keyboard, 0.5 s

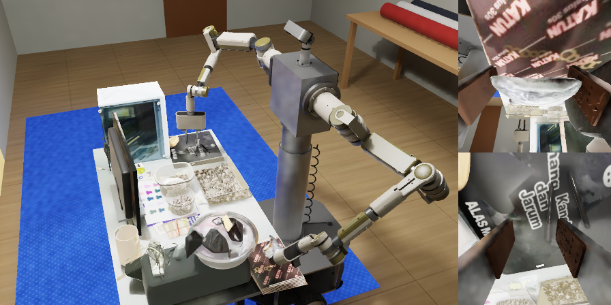R -200 1235 1916, -2 100 0, 100 2 2, 46. L 195 1241 1111, -32 82 48, -83 0 -56, 75. Camera 1308, 0 56 83, 100 0 0

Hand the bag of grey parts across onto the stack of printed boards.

R> d14 f25 w15 x2 L> a13 f23 s67 q6 x11
